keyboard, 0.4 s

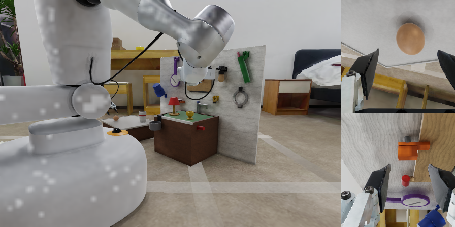R 166 -21 1066, 27 0 96, 0 100 0, 41. L -450 264 1421, 28 73 62, -96 26 13, 66. Camera 448, 0 18 98, 100 0 0

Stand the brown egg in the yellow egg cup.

L> d1 s1 k1 q12 x1
